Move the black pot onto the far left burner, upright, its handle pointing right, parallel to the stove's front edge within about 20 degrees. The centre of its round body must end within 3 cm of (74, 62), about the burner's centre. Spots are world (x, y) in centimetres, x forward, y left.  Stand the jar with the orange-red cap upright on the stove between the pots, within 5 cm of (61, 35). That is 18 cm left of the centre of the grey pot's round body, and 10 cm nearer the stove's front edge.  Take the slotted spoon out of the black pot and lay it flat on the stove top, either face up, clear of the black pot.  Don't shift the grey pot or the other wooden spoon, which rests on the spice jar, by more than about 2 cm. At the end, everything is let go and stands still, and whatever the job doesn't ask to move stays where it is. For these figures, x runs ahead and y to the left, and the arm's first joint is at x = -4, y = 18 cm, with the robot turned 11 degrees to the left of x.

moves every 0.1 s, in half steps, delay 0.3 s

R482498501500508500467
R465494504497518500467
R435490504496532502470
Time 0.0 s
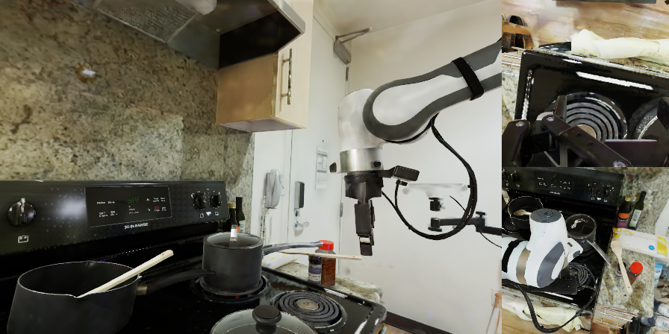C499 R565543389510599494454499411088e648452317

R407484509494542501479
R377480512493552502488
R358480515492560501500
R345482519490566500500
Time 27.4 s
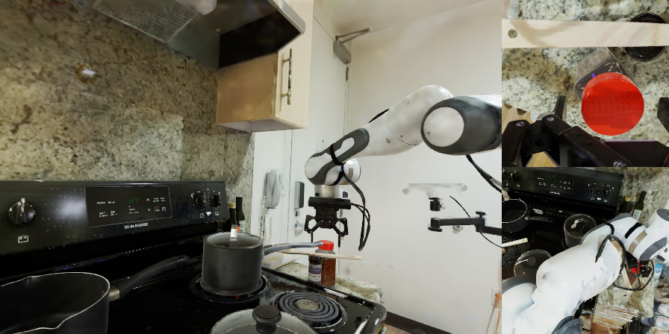C499 R570567480501600498404501528088e605473370

R497500488
R498496489
R501494491
R502494494
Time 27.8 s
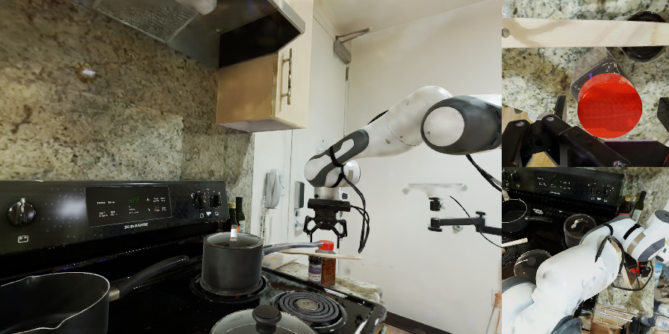C499 R569568480500600500404500528088e605472369

R503496500
hold
R500502503
R500504503
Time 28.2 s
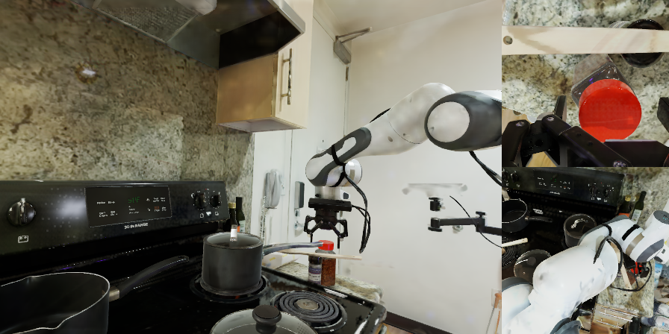C499 R569567479499600500404499528088e606471368

R500504503
R501502506
R501502506
R501502506
R501502506
R501502506
R501502506501500498460
R501502506501500498460
R501502506501500498460
R502502504501500498460
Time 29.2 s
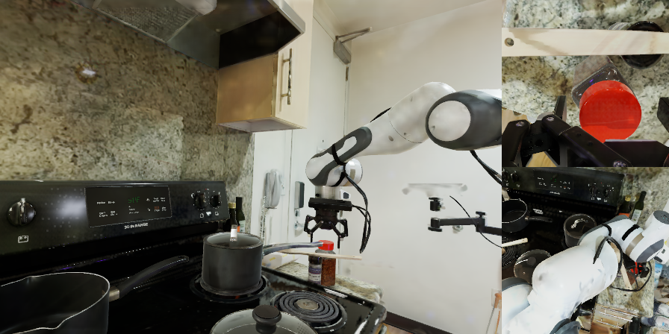C499 R569567479499600500404499528085e606471368

R502500504501500498460
R502502501498500499460
R502504501498500499460
R502504501498500499460
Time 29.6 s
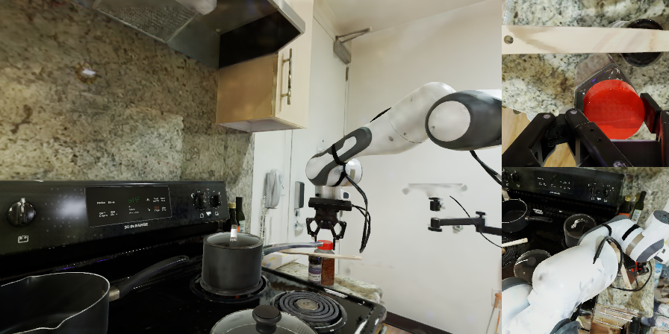C499 R569567479500600501404499528056e606471368

R502504501498500499460
R502504501
R505484504
R509464509
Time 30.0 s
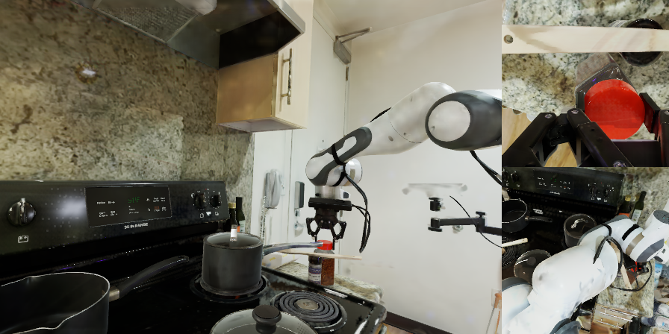C499 R569567479500600501404499528056e606471368

R515430513
R517396517
R515356516
R515330511
R514314505
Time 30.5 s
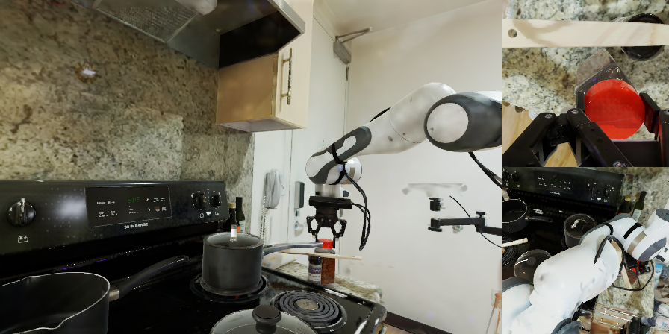C499 R571561482500600500404500528056e607471369

R513306499
R507306490
R503308482
R476342448
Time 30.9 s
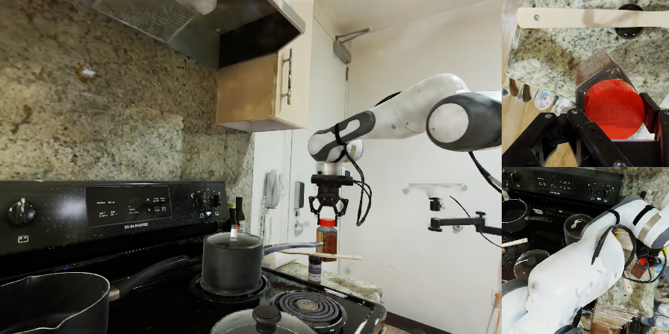C499 R572537484500600500404500529056e609471369

R450374416
R423422385
R409454360
R406478340
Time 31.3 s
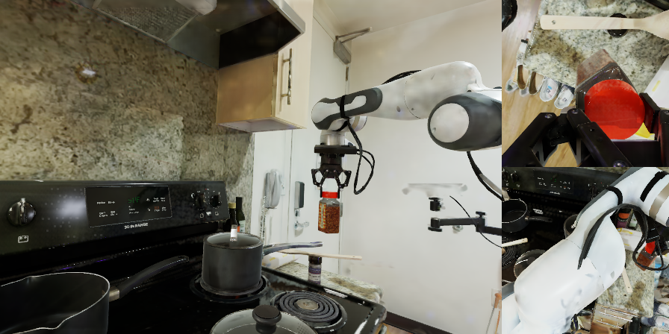C499 R571518480500600500404500528056e609470368

R413490330
R420494331
R425496331
R425496334504502505490
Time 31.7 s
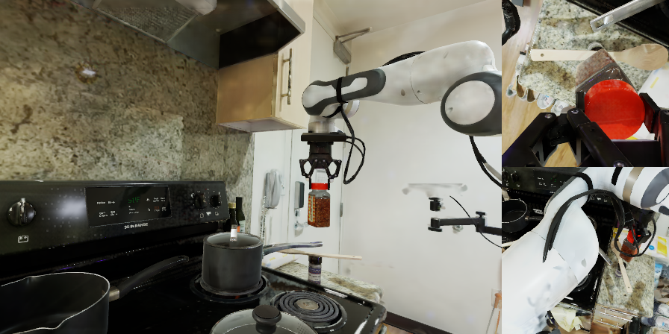C499 R553514460502600499404502527056e609463357

R424498336504502505490
R417500343504502505490
R413502348502502504490
R406506360
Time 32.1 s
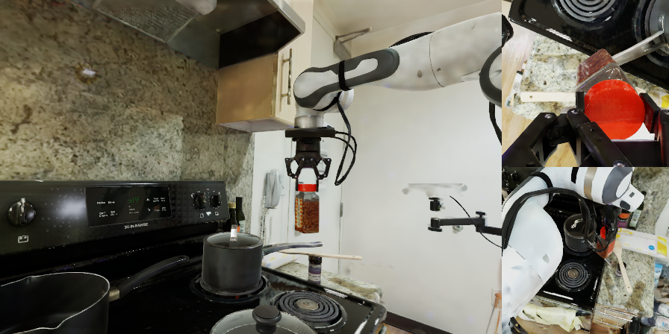C499 R540515441502600499404502527056e610458347

R399508370502502504490
R392510384504502505490
R385510394504502505490
R375512406504504505490
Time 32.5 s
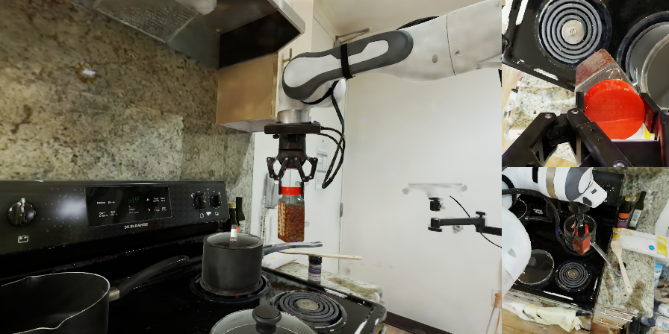C499 R524517421502600499404502527056e610456341

R367514418
R357514428
R348514434
R354536443
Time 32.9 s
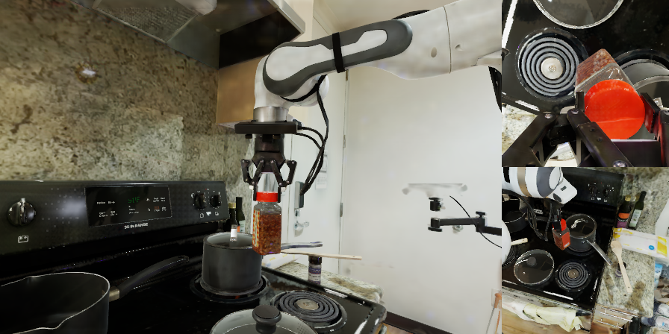C499 R506521404501600499404501527056e605458339

R364558448
R400586464
R431604479
R464596491
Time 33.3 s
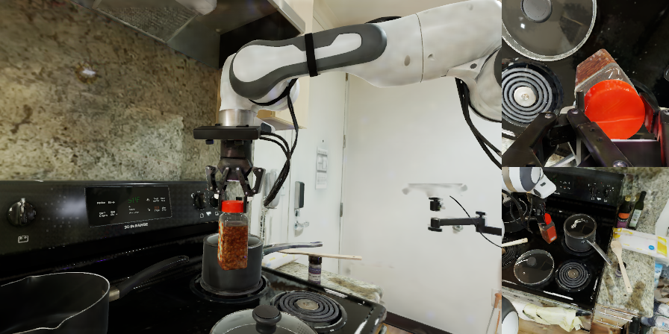C499 R484530393501600500404501527056e592465341

R485584497
R498558493
R504538491
R505522489
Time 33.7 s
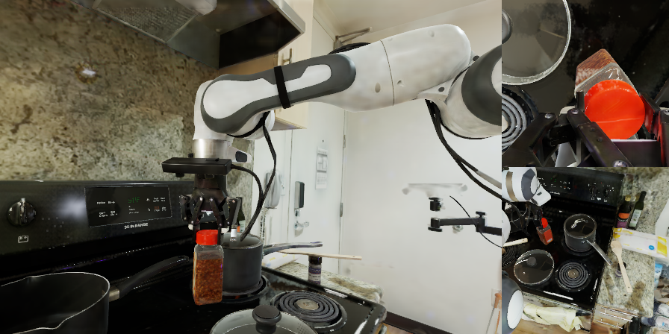C499 R477548393501600500404502528056e585470343

R507516488
R505504489
R507502488
R509502487
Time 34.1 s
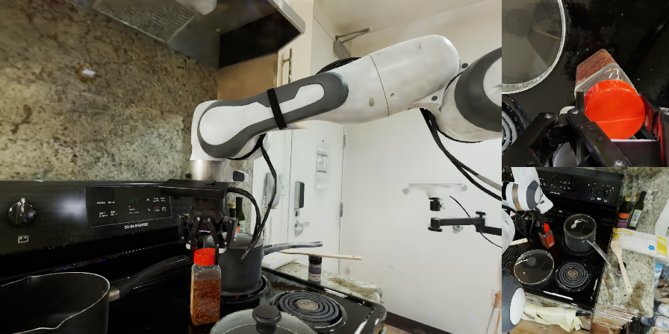C499 R476554393501600500404501528056e584471343

R511502485
R511502485
R511502485
R512502487
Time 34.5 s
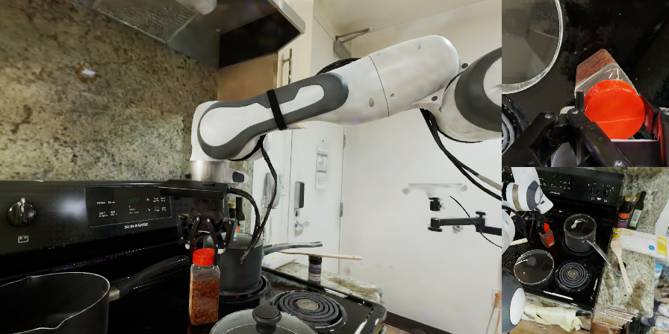C499 R476554393500600500404500528056e585471343

R511502488
R509502491
R507502498
R504502501
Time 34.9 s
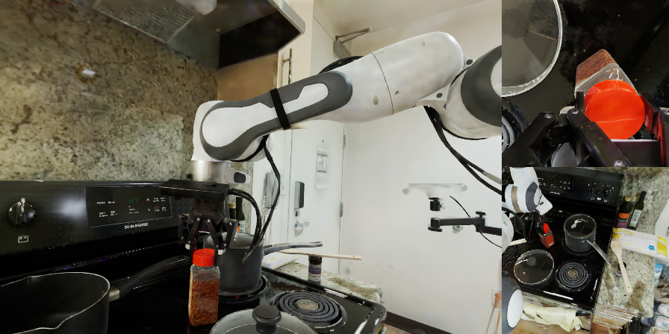C499 R477554392499600501404499528056e586469342

hold
hold
hold
R502502501498500499532
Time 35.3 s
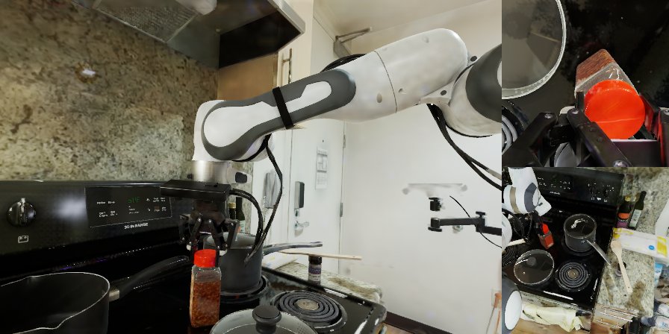C499 R477554391499600501404499529056e587469341

R502502501498500499532
R502480501498500499532
R498456499498498499525
R498416496498498499517
R500382493499498502508
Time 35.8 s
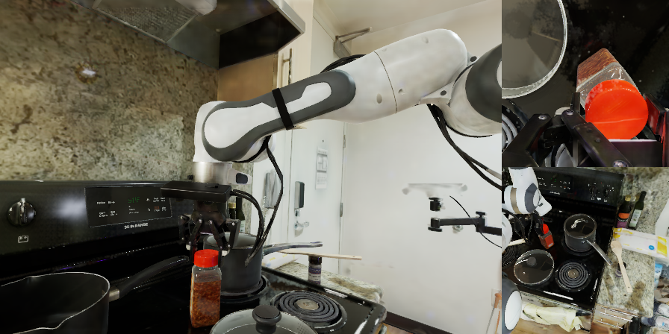C499 R478554392500600501404500529071e587469341

R513366489
R526366484
R532388484
R529408484
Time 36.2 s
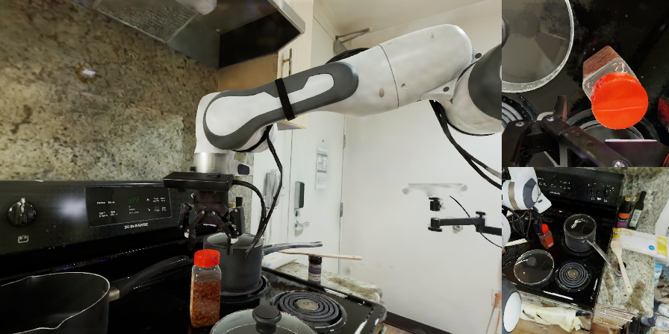C499 R480545391501600500404501529088e589467341

R518438489
R509464491
R502480494
R498486496
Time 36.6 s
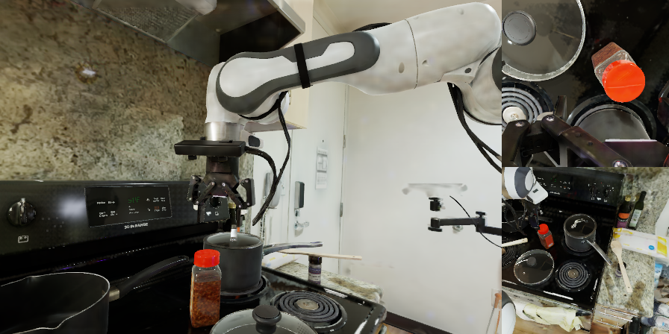C499 R485531390500600500404500529088e593463339

R498486496
R497484498
R497482498
R498484499
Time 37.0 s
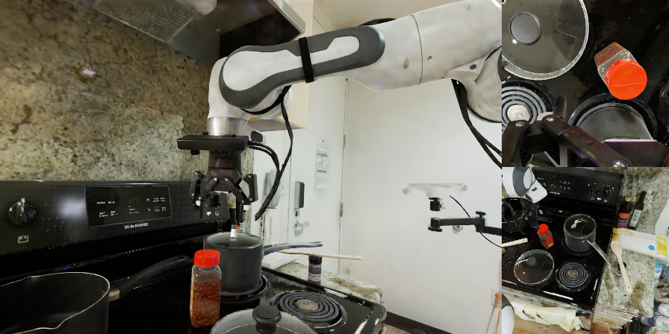C499 R485531389500600500404500529088e594463338

R497486500
R497492500
R496498502
R496502502
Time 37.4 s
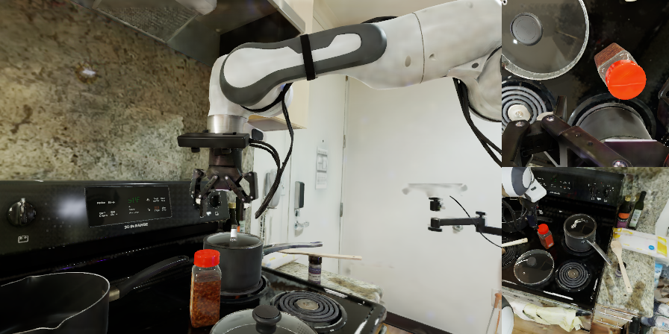C499 R485529389500600500404500529088e595462338

R496502502
R496504502
R496504502
R496504502
R496504502
R496502502
R496502502
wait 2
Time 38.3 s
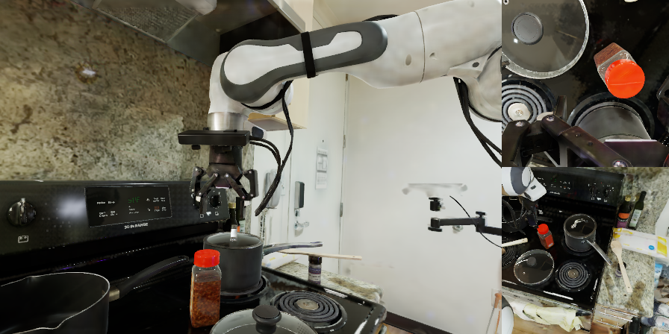C499 R485529389500600500404500528088e595463338

hold
hold
hold
hold
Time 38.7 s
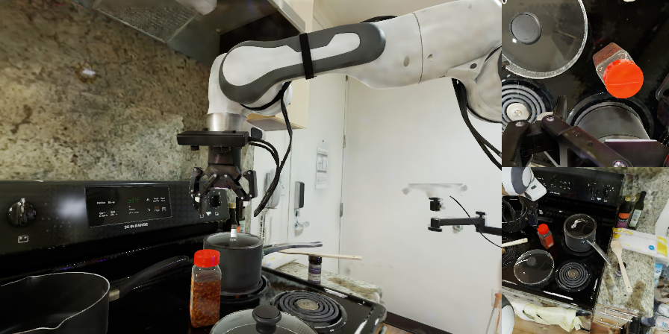C499 R485529389500600500404500528088e594463338

hold
hold
hold
hold
